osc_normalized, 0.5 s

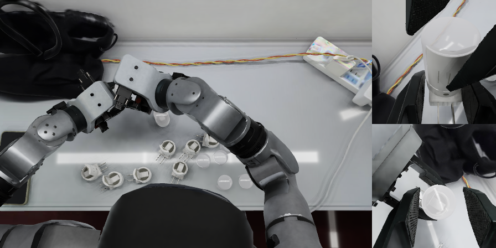R 268 153 153, 20 83 -52, 98 -20 4, 43. L 270 157 107, 68 -50 -53, -69 -69 -24, 31. Camera 95 6 707, 21 3 -98, 15 -99 0

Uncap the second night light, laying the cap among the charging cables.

[-0.006, 0.002, -0.001, -0.045, -0.152, 0.604, 0.02, 0.009, -0.003, 0.008, 0.021, 0.077, -0.304, 0.59]
